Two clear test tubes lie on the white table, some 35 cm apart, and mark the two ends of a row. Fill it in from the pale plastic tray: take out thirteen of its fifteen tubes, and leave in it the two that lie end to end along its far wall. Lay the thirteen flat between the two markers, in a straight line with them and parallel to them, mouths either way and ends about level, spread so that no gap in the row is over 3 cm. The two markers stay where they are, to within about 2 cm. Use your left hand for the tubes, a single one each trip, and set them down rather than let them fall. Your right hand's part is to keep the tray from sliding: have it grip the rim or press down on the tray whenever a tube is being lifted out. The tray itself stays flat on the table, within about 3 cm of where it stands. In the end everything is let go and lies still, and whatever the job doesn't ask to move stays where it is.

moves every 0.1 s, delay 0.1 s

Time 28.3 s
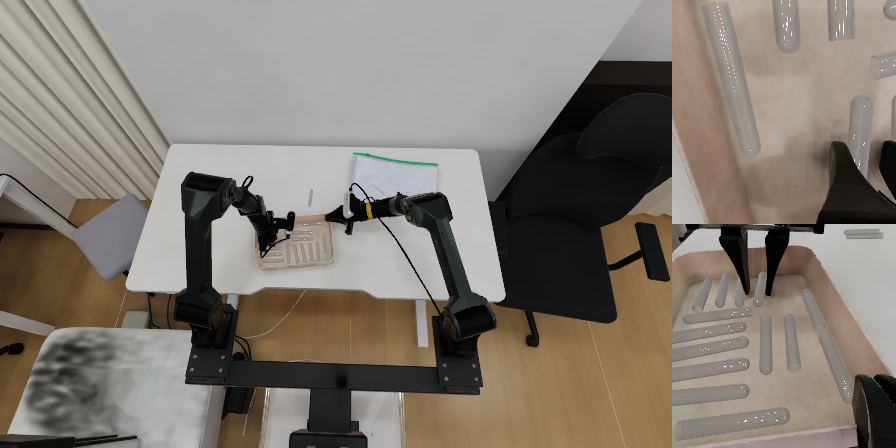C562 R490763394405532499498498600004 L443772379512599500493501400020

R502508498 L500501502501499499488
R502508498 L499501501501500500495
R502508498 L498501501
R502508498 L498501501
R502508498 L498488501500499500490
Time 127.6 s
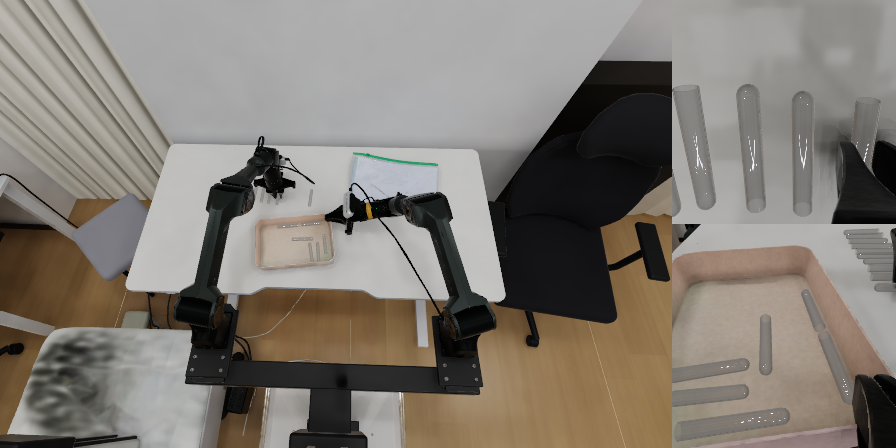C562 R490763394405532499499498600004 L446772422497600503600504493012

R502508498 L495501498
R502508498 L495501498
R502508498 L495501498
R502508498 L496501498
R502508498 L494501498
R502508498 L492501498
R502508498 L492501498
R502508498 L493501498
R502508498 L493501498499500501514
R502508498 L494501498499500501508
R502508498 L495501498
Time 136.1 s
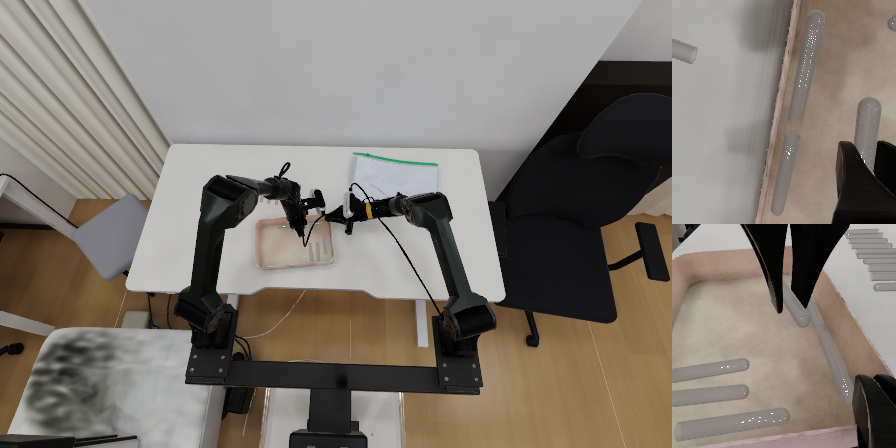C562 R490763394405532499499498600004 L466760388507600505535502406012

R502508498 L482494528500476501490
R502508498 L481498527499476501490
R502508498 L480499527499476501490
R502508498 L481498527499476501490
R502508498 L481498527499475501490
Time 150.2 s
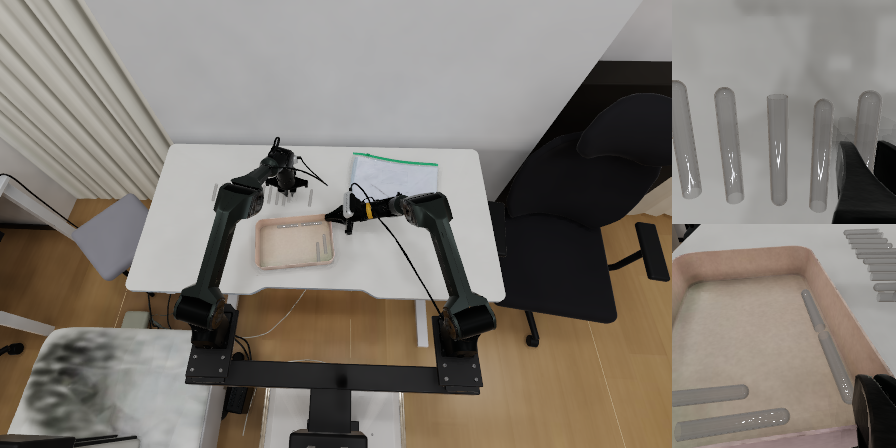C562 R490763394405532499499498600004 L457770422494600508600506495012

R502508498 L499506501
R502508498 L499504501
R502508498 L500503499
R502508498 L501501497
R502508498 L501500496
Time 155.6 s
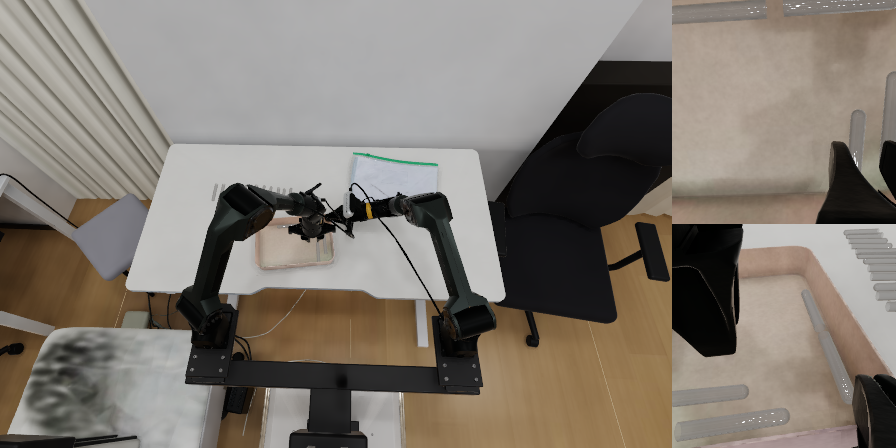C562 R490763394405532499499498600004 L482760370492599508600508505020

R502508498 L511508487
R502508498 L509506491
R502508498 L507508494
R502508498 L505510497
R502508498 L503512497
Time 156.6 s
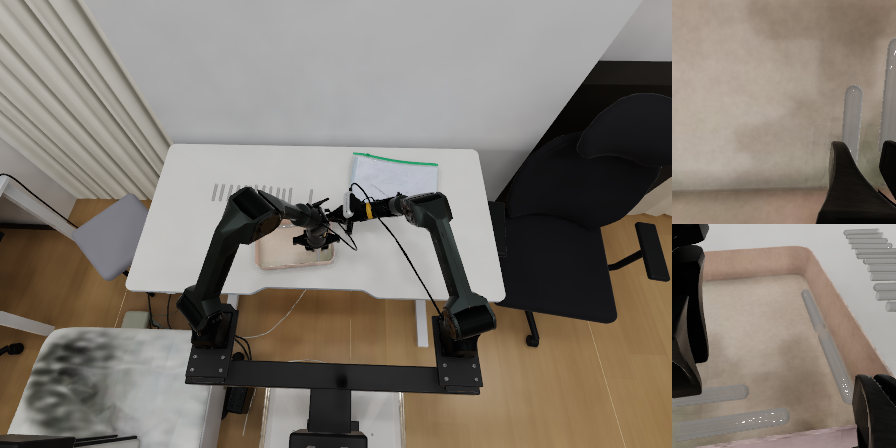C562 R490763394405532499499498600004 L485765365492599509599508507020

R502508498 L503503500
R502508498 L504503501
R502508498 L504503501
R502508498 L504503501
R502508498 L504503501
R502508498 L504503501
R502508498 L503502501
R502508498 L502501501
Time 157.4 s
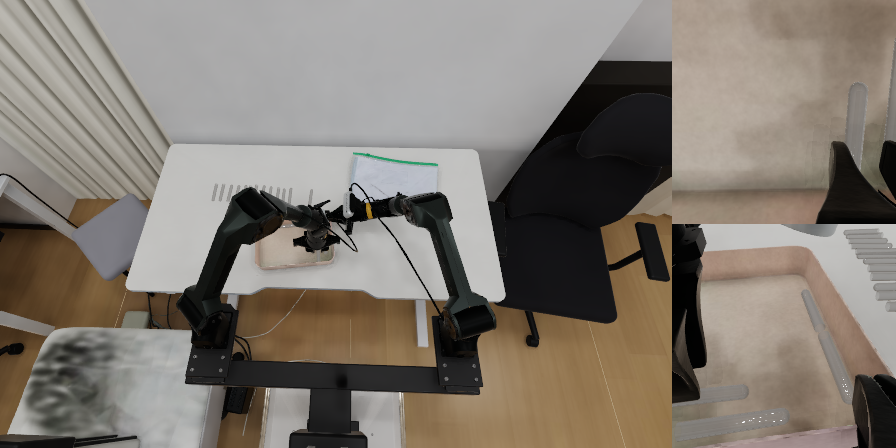C562 R490763394405532499499498600004 L485766365491599509599508507020

R502508498
R502508498
R502508498
R502508498 L501503501
R502508498 L501507501
R502508498 L501511501
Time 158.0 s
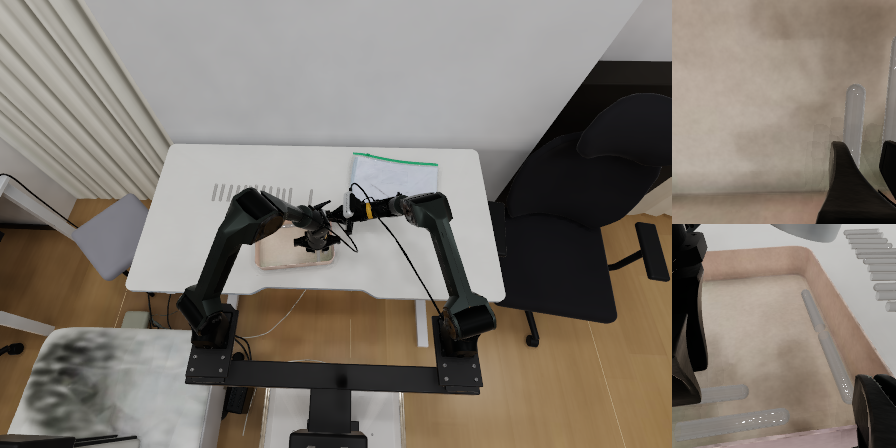C562 R490763394405532499499498600004 L485767365492599509599508506020

R502508498 L501512501501500499500
R502508498 L500511501
R502508498 L500510501
R502508498 L499507500
R502508498 L498504500
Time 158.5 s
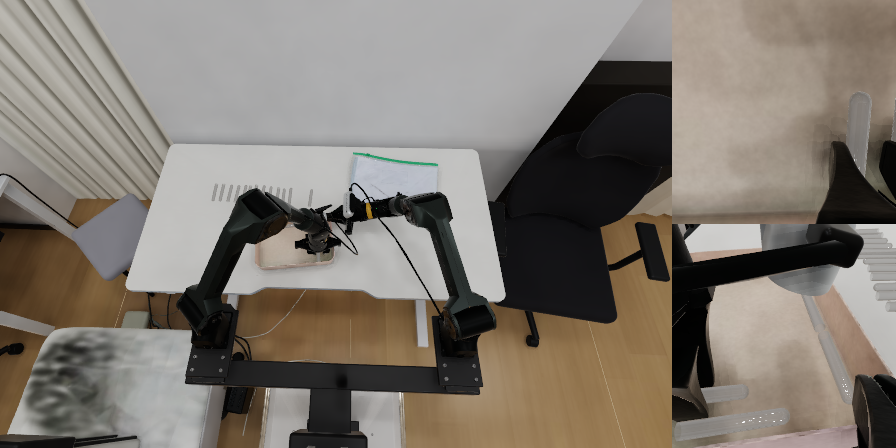C562 R490763394405532499499498600004 L486771365493599510600507506020

R502508498 L498501500500500500488
R502508498 L499500500500500500488
R502508498 L498500500500500500495
R502508498
R502508498
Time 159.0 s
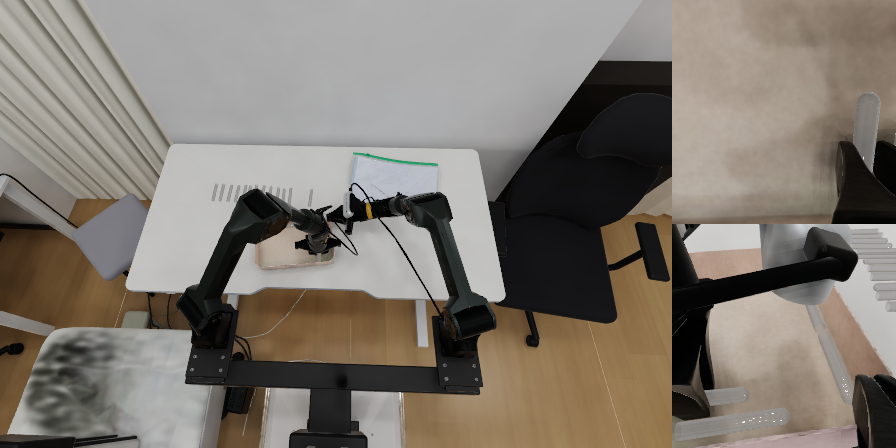C562 R490763394405532499499498600004 L486771366493599511600506506012

R502508498 L498500500
R502508498 L498490500
R502508498 L498479500
R502508498 L493467511
R502508498 L487460520499501501490
R502508498 L481469530499502501490
R502508498 L478480537
R502508498 L479488537499502501490
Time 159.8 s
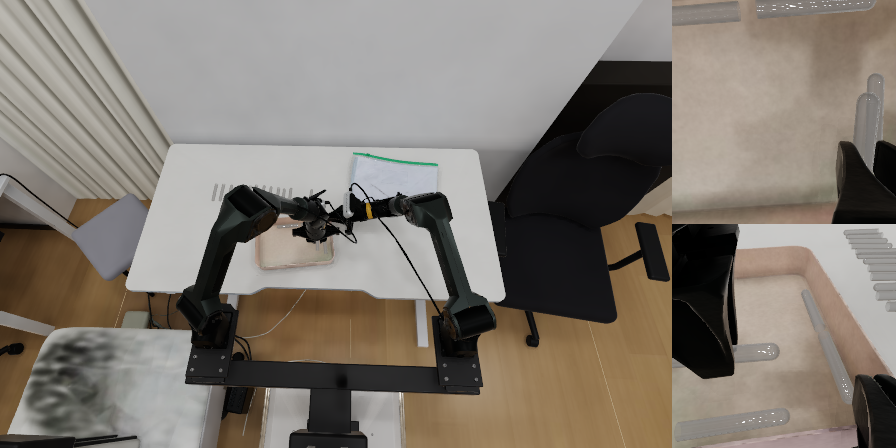C562 R490763394405532499499498600004 L483760375495599512600505503012

R502508498 L479493537
R502508498 L479498536498502501490
R502508498 L479500534497502501490
R502508498 L479501535497502501490
R502508498 L479500536497502501490
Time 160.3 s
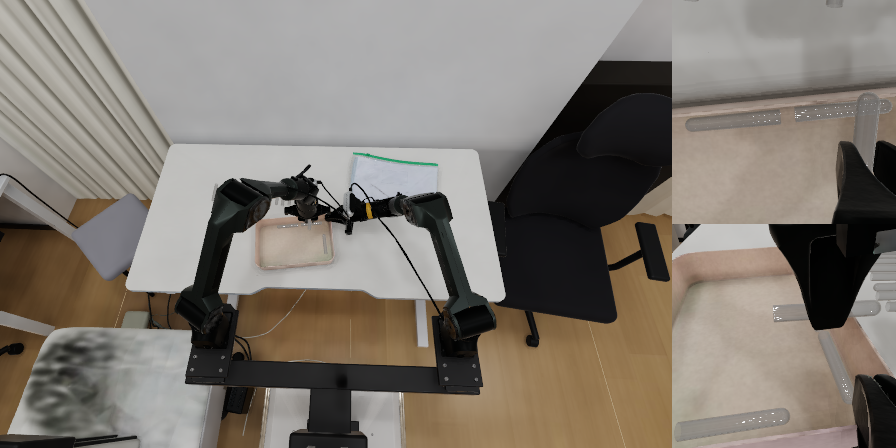C562 R490763394405532499499498600004 L476759392495599513600505500012

R502508498 L479500535498502501490
R502508498 L479500534498502501490
R502508498 L480501535498502500490
R502508498 L480501534497502500490
R502508498 L480505534497502500490
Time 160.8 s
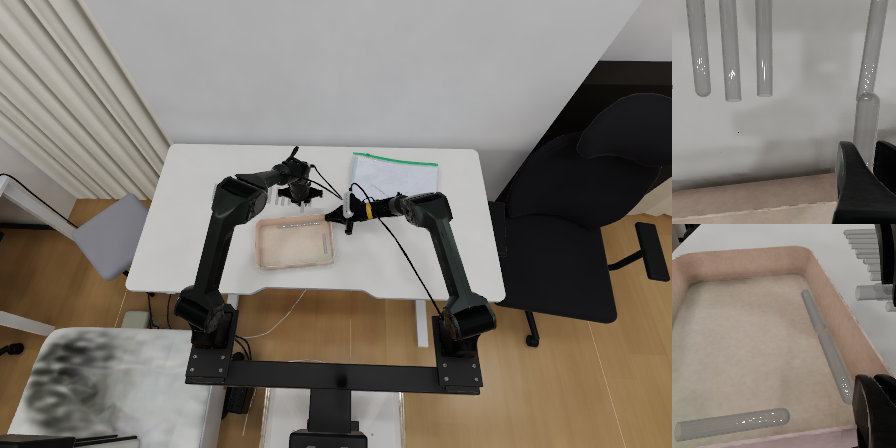C562 R490763394405532499499498600004 L469760409495599513600505497012

R502508498 L481510532497502500490
R502508498 L483511527497502500490
R502508498 L487515518
R502508498 L491516511
R502508498 L493516506
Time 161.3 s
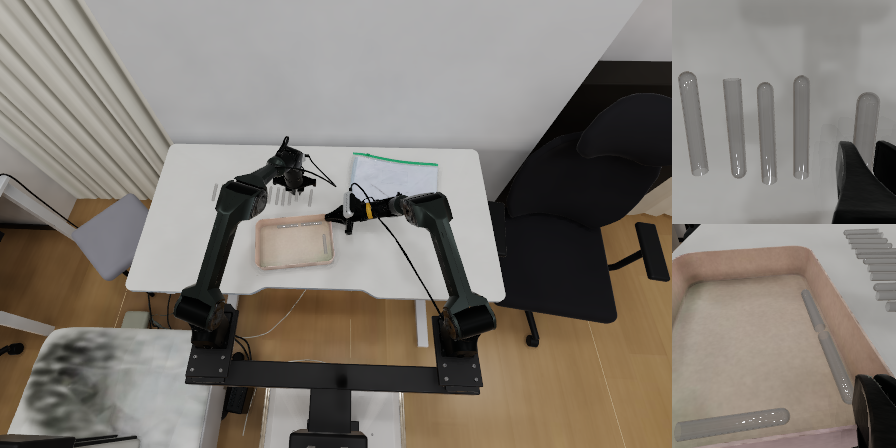C562 R490763394405532499499498600004 L464765421495599512600506495012

R502508498 L495513504
R502508498 L496510502
R502508498 L497508501
R502508498 L497507500
R502508498 L497507500
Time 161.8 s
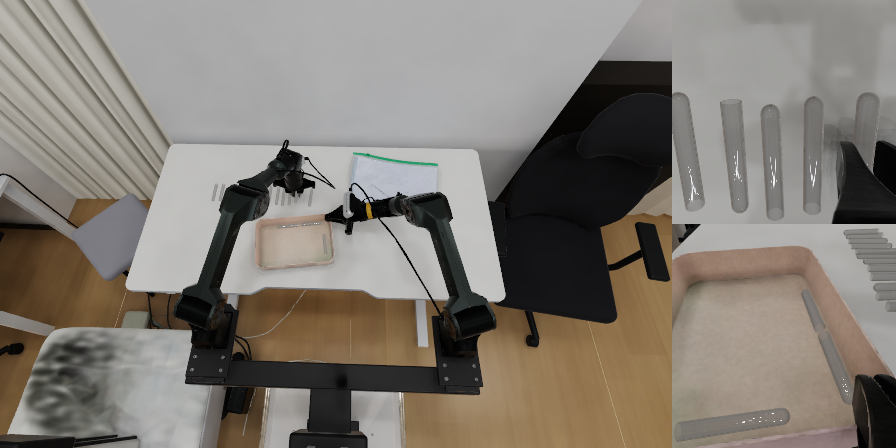C562 R490763394405532499499498600004 L463771422494599511600506494012

R502508498 L497504500
R502508498 L499502498
R502508498 L500501496
R502508498 L500501497
R502508498 L500500497
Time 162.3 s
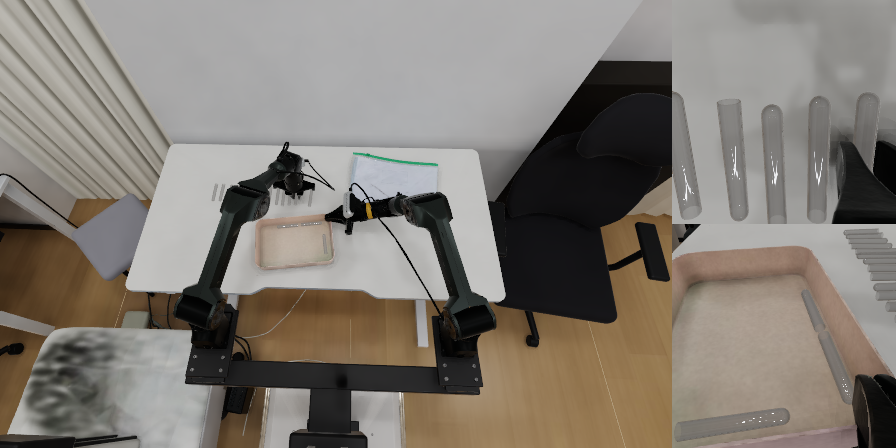C562 R490763394405532499499498600004 L463772421494599510600506494012

R502508498 L500500497
R502508498 L500500497
R502508498 L500500497
R502508498 L500500498
R502508498 L500500497
R502508498 L500500498
R502508498 L500500497
R502508498 L500500498
R502508498 L500500498
R502508498 L500500497
R502508498 L500500497
R502508498 L500500498
R502508498 L500500497
R502508498 L500500498
R502508498 L500500498
R502508498 L500500497
R502508498 L500500497
R502508498 L500500497
R502508498 L500500497
R502508498 L500500498
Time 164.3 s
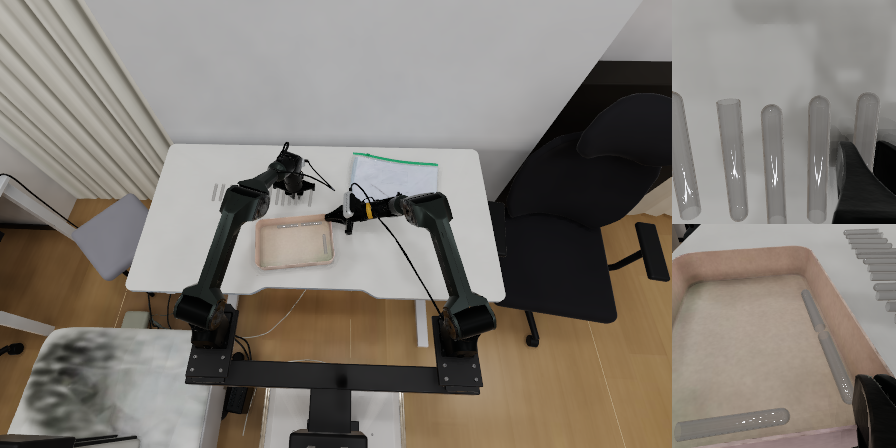C562 R490763394405532499499498600004 L463773421494599511600506494012

R502508498
R502508498
R502508498
R502508498 L500500498499500500514
R502508498 L500500499500500500508
R502509498
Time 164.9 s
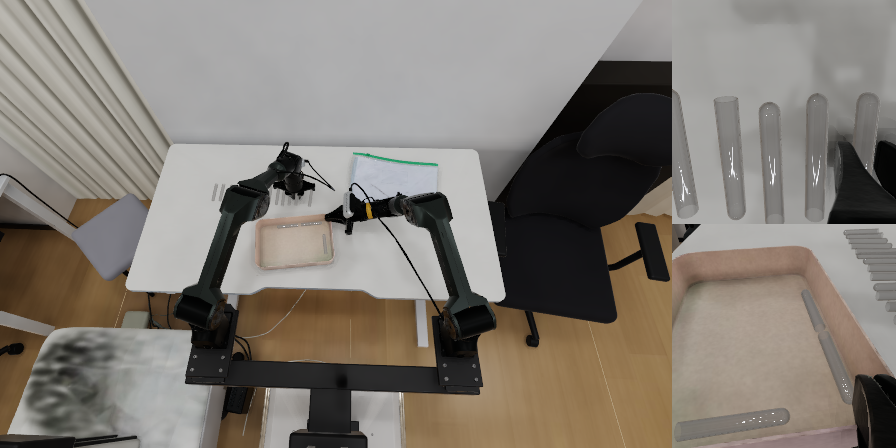C562 R490763394405532499499498600004 L463773421495599510600506495021

R502508498
R502508498
R502508498
R502508498
R502508498 L500487500
R502508498 L500475499
R502508498 L503463486501499500500
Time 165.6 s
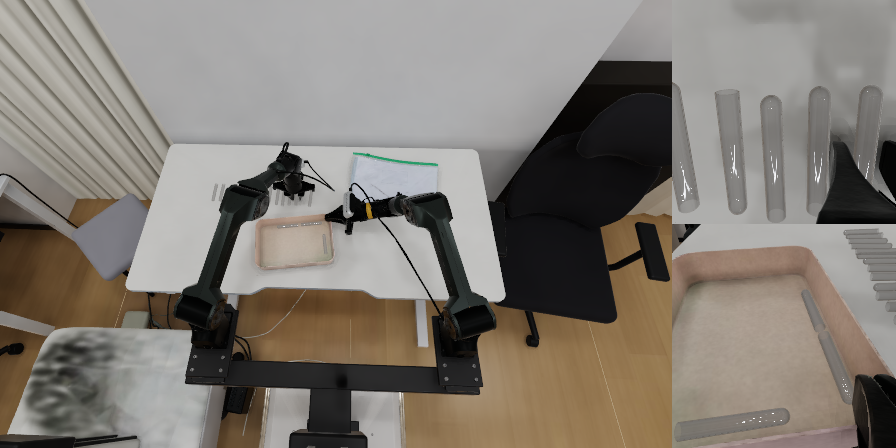C562 R490763394405532499499498600004 L463771420495599510600506495020

R502508498 L507457473501497500500
R502508498 L513469464501496500500
R502508498 L517483463502496500500
R502508498 L516492463502497500500
R502508498 L518496464502497500500
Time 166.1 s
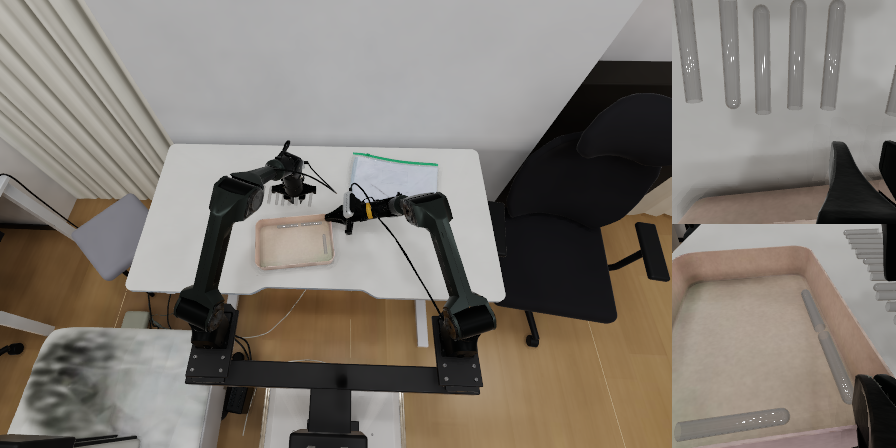C562 R490763394405532499499498600004 L466759405494599508600506499020

R502508498 L520496466503497500500
R502508498 L523497468503497500500
R502508498 L526497469503497500500
R502508498 L528497470503497500500
R502508498 L528497470503497500500
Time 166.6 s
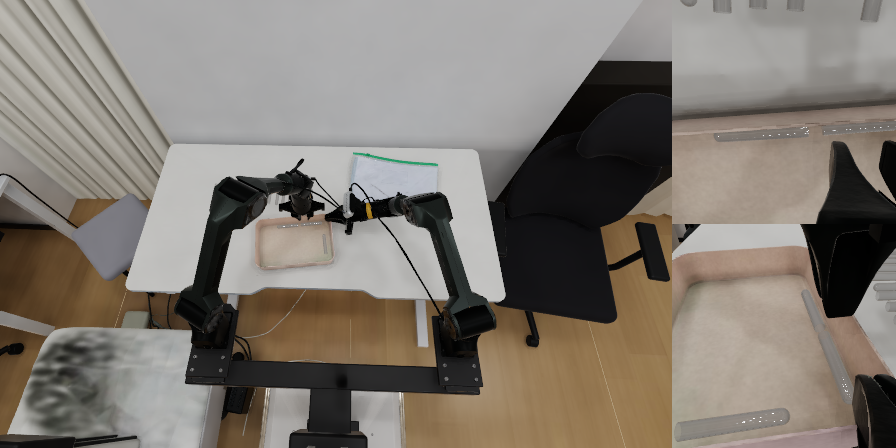C562 R490763394405532499499498600004 L475759389493599510600507504020

R502508498 L530498471503497500500
R502508498 L530499471502496500500
R502508498 L529500474502497500500
R502508498 L519499484
R502508498 L516502488502498500500
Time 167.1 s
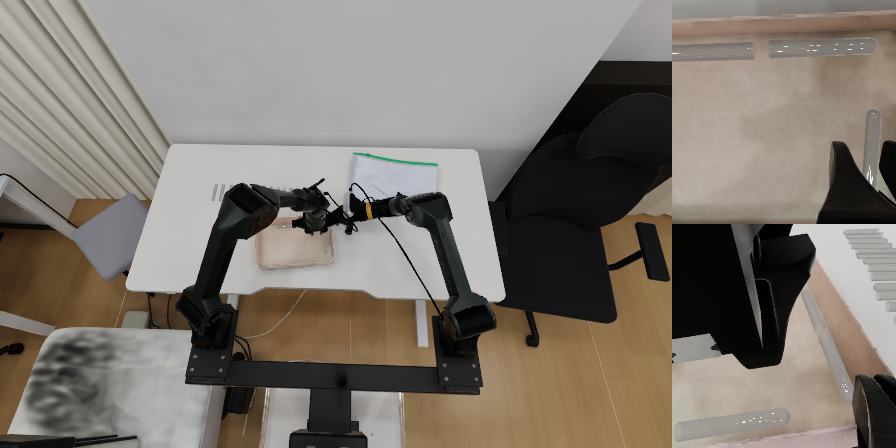C562 R490763394405532499499498600004 L485759376491599511599508508020

R502508498 L514505490
R502508498 L514507489
R502508498 L512509489501499500500
R502508498 L508508491
R502508498 L505509495
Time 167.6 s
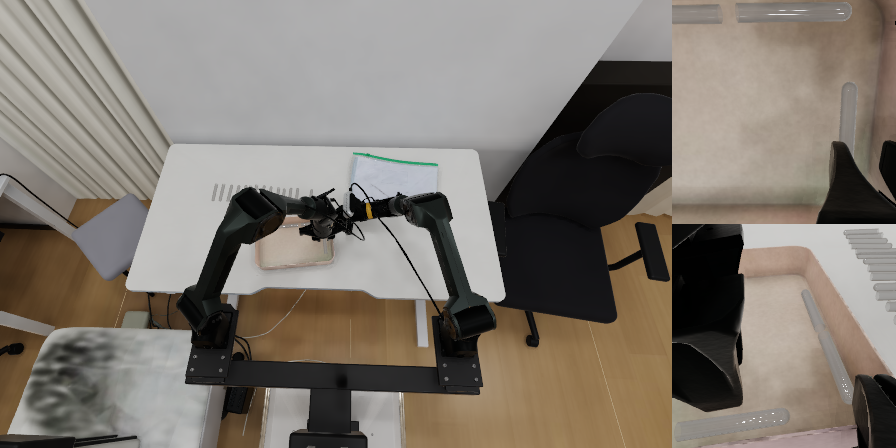C562 R490763394405532499499498600004 L490761372492599513599507510020

R502508498 L503510497
R502508498 L502511498
R502508498 L503511499
R502508498 L503511499
R502508498 L503510499
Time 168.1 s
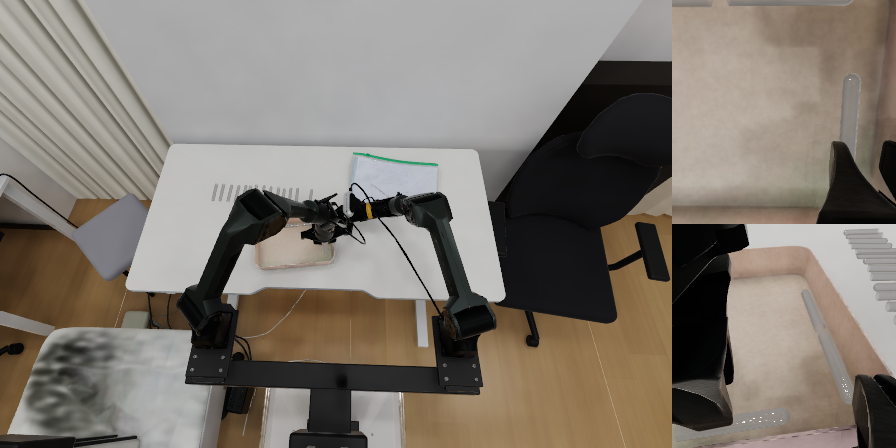C562 R490763394405532499499498600004 L491764371491599512599507511020

R502508498 L503506500
R502508498 L503503501
R502508498 L503502501
R502508498 L502502501
R502508498 L502502501
R502508498 L502502501
R502508498 L502502501
R502508498 L502502501
R502508498 L502501501
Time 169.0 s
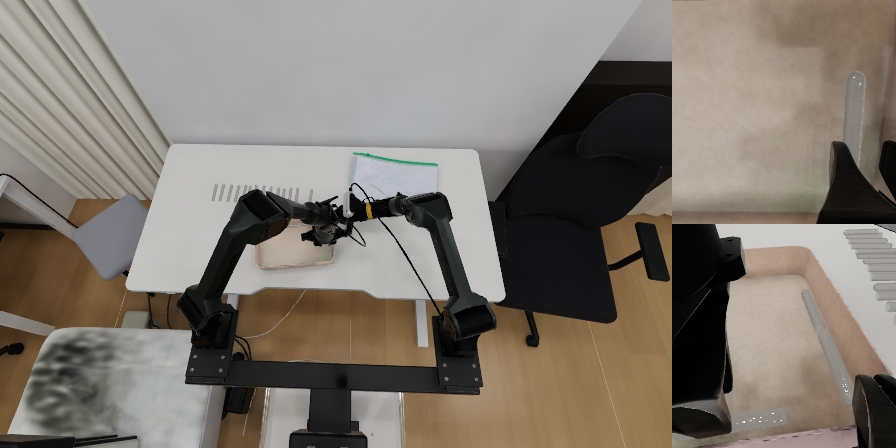C562 R490763394405532499499498600004 L491766371491599512599508510020

R502508498 L502500501
R502508498 L502499502
R502508498 L502499502
R502508498 L502499501
R502508498
R502508498
R502508498
R502508498
R502508498
R502508498 L501503501
R502508498 L500507501
R502508498 L500511501
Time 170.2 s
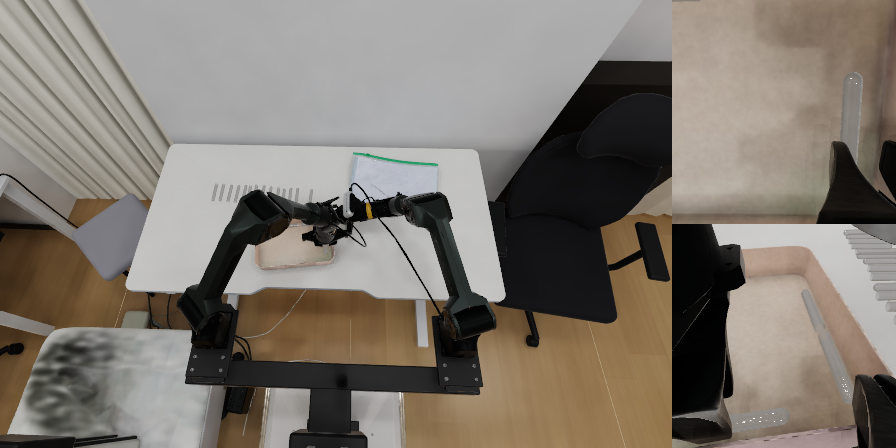C562 R490763394405532499499498600004 L491767371491599513599508510020

R502508498 L500513501
R502508498 L500512501
R502508498 L500510501501500499500
R502508498 L499506501
R502508498 L499503501
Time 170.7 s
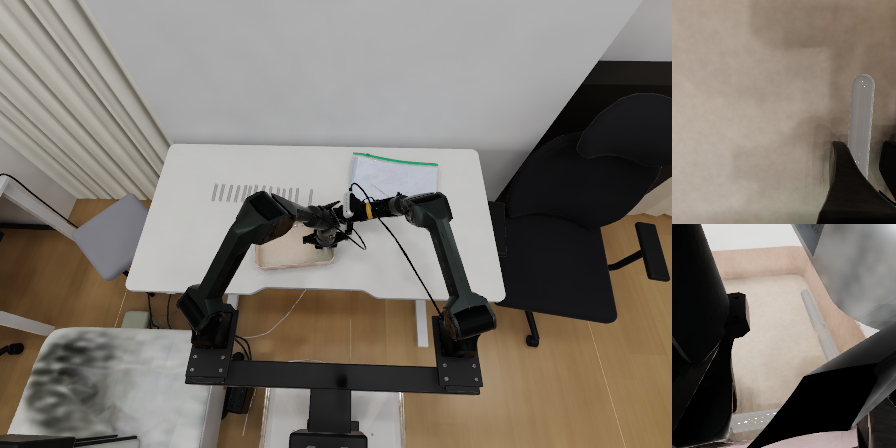C562 R490763394405532500499498600004 L491771371491599514599507510020

R502508498 L499502500500499499488
R502508498 L499502500500499499488
R502508498 L498502499500499500495
R502508498 L497502499
R502508498 L497502498
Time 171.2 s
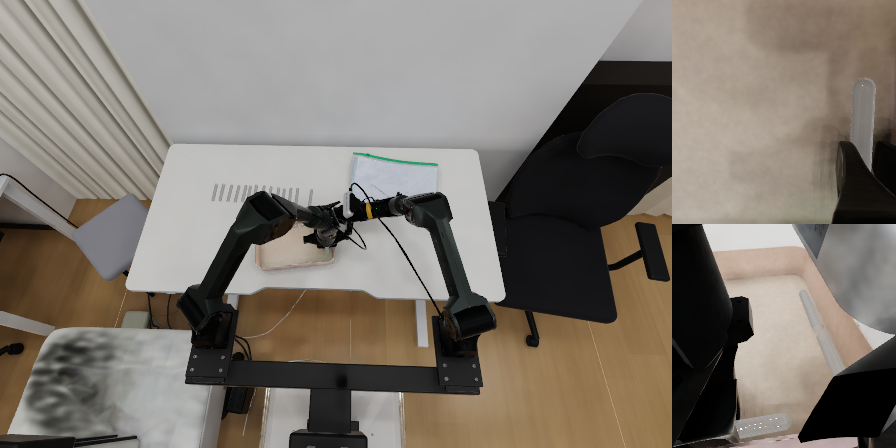C562 R490763394405532500499498600004 L492771372492599514599506510012

R502508498 L496490498
R502508498 L496479499
R502508498 L487466509499502501490
R502508498 L478458518499503501490
R502508498 L468470526498503502490
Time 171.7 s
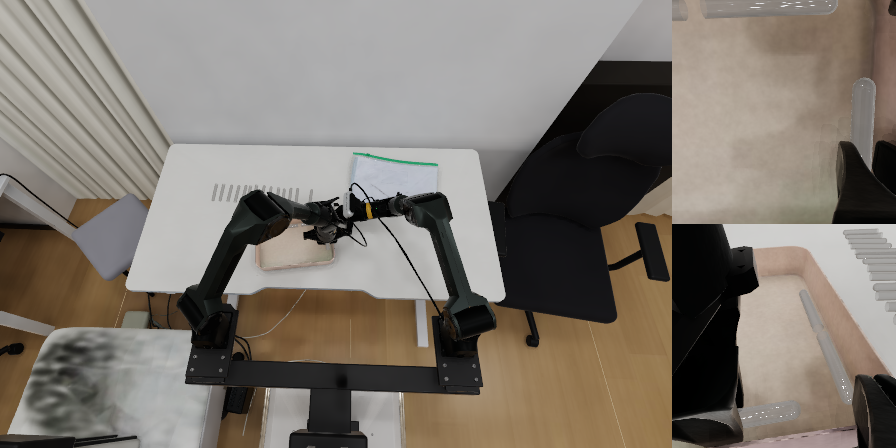C562 R490763394405532500499498600004 L492763375494599516600505507012

R502508498 L463484530498502502490
R502508498 L464493531498502501490
R502508498 L475495522
R502508498 L479497523498502501490
R502508498 L479498527498502501490
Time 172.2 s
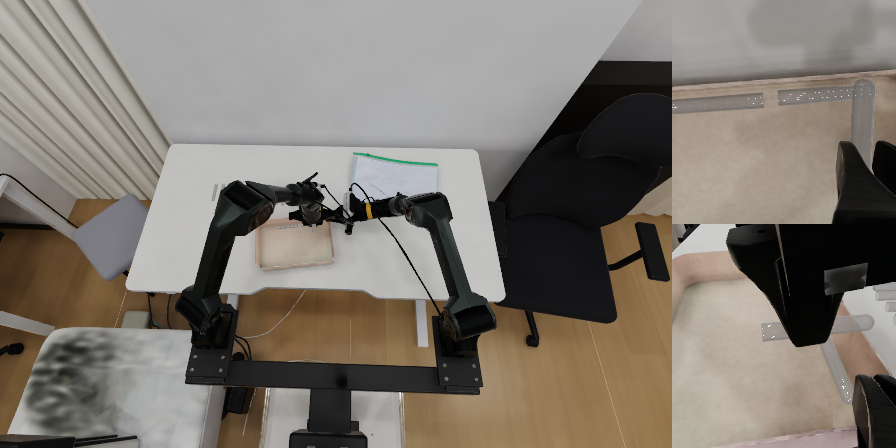C562 R490763394405532500499498600004 L481758387494599516600505504012

R502508498 L474499532498503501490
R502508498 L478500522498502501490
R502508498 L481501524497502501490
R502508498 L484501528497502501490
R502508498 L483501535497503500490
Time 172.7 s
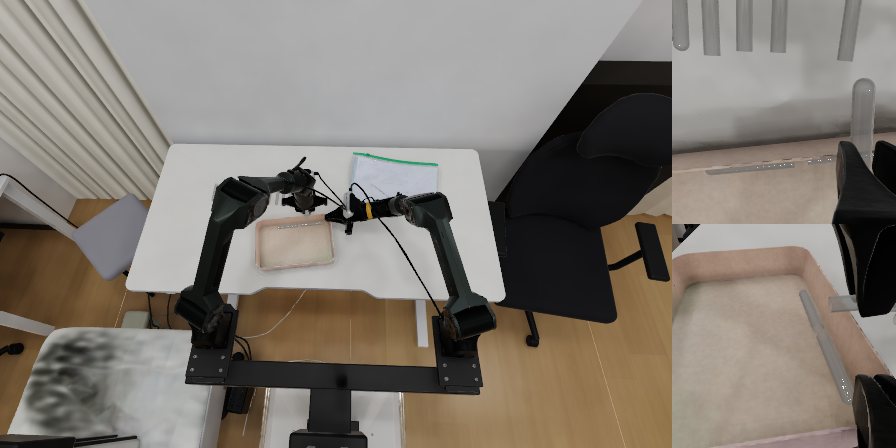C562 R490763394405532500499498600004 L475759400495599516600506500012

R502508498 L486500524
R502508498 L487504525498501500490
R502508498 L489508529498501501490
R502508498 L491510532498502501490
R502508498 L491515523497502500490
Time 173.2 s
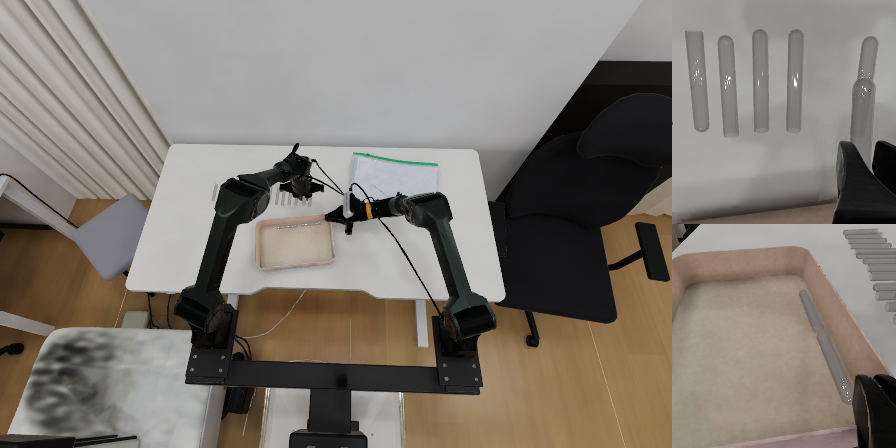C562 R490763394405532500499498600004 L471761415495598517600506497012

R502508498 L492519513497502500490
R502508498 L493520506497501500490
R502508498 L495517503497501500490
R502508498 L496513502
R502508498 L496510501
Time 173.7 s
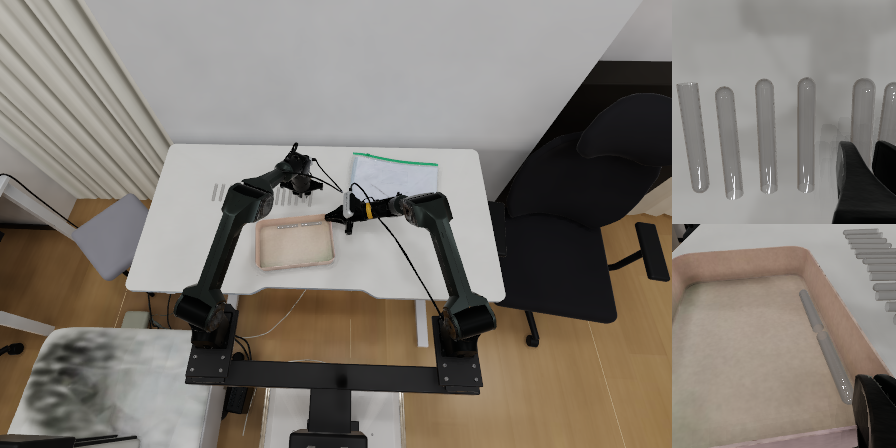C562 R490763394405532500499498600004 L470769420495599515600506494012

R502508498 L495509500
R502508498 L495508499
R502508498 L496507499
R502508498 L497505497
R502508498 L499503496
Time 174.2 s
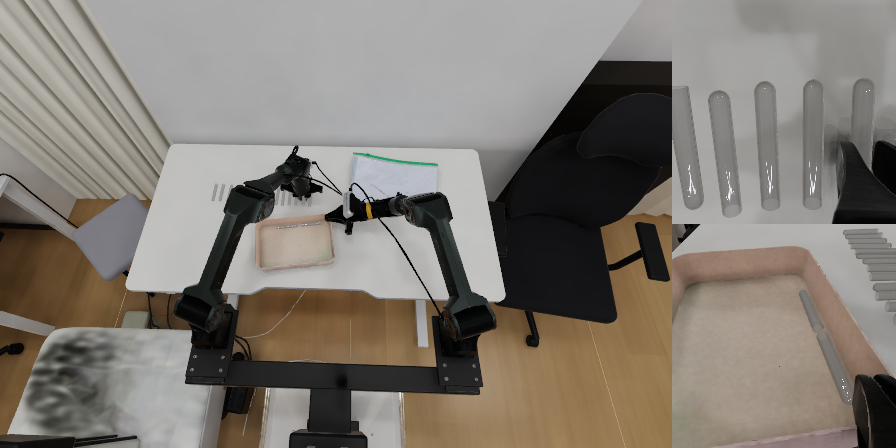C562 R490763394405532500499498600004 L470772419494599514600507494012

R502508498 L499502497
R502508498 L499502497
R502508498 L498502496
R502508498 L498502496
R502508498 L498502496
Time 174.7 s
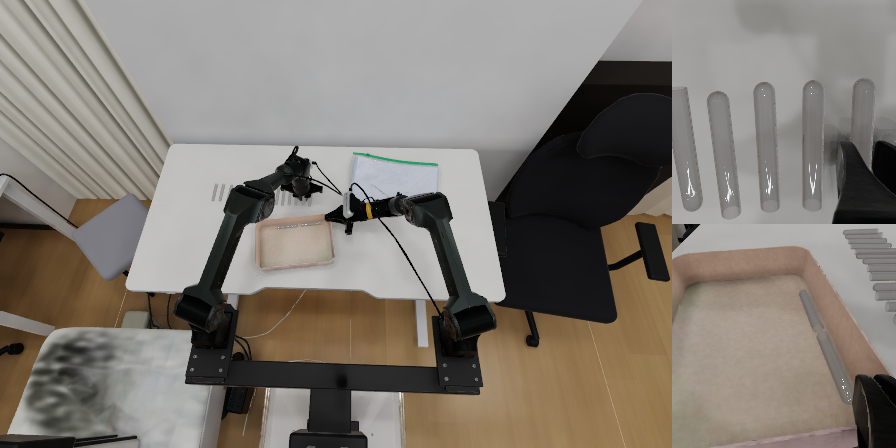C562 R490763394405532500499498600004 L470772419495599515600506494012

R502508498 L498502496
R502508498 L498502496
R502508498 L498502497
R502508498 L498502497498499500504
R502508498 L498502497498499500490
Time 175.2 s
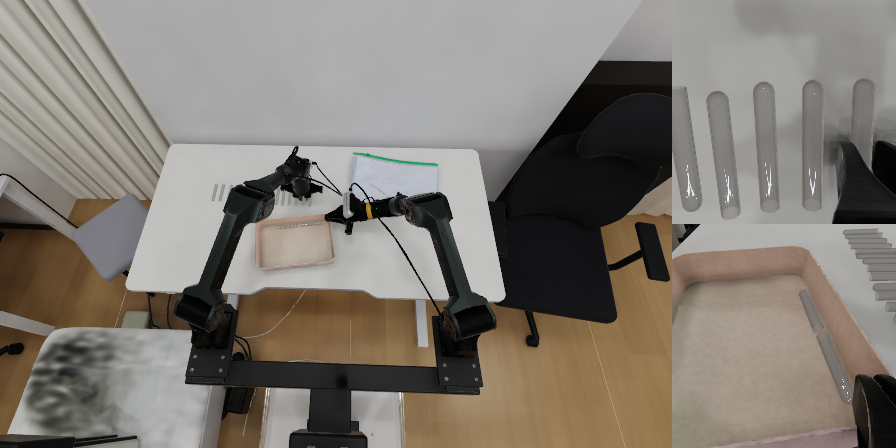C562 R490763394405532500499498600004 L470772419495599515600506494012

R502508498 L498501497
R502508498 L498501497
R502508498 L498501497
R502508498 L498502497499499500504
R502508497 L498502497
R502508498 L498501497498499500490
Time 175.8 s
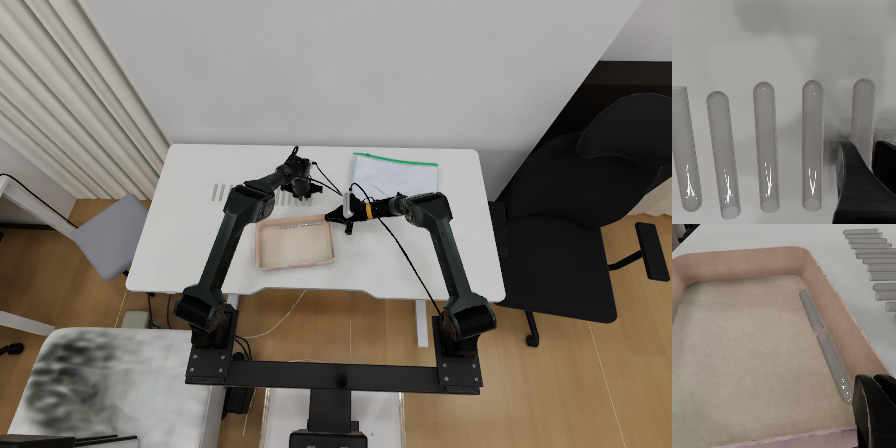C562 R490763394405532500499498600004 L470772419495599515600506494012

R502508498 L498502497
R502508498 L498502497
R502508498 L499501498
R502508498 L499501498499500499504
R502508498 L499501498
R502508498 L499501498499499500490
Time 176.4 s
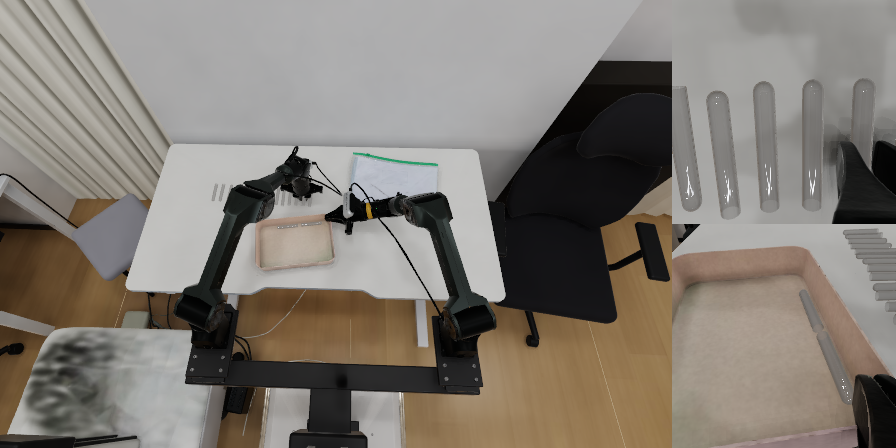C562 R490763394405532500499498600004 L470772419495599515600506494012

R502508498 L498502497
R502508498 L498502497499500500504
R502508498 L498501497
R503499498500502495500 L498501497499500500514
R504491498500504493500 L498502497499500500508
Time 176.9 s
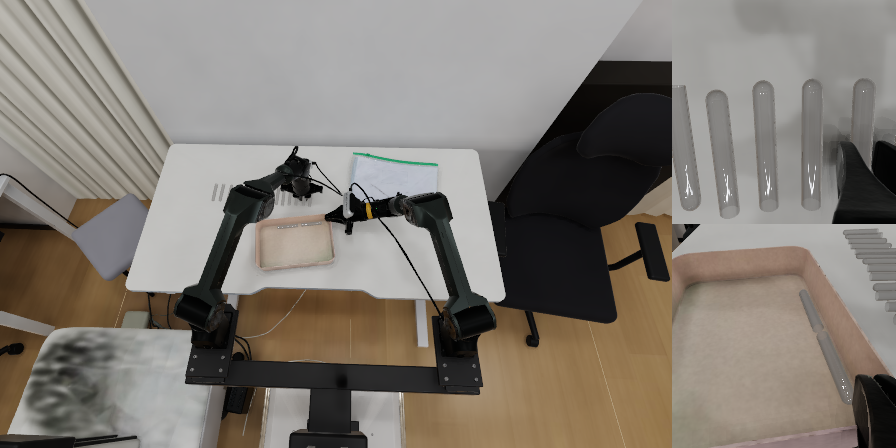C562 R490763394406533500499498600004 L470772419495599514600506494016

R506483499500505492500 L498491498
R508476500500505493500 L499479500
R508470503501505496500 L498465498
R507466505502505498500 L498456497
R504465507502504500500 L498460495
